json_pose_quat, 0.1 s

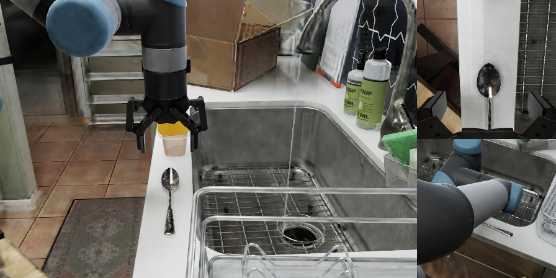R 356 -144 327, 1 2 -100, 71 -71 -1, 85. Camera -108 -659 648, 68 61 -40, 66 -75 0
{"arm": {"position": [0.356, -0.144, 0.327], "rotation": [0.007, -0.924, -0.383, -0.006], "gripper": 0.085}}

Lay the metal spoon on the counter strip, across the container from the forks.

{"arm": {"position": [0.358, -0.145, 0.332], "rotation": [0.003, -0.924, -0.383, -0.008]}}
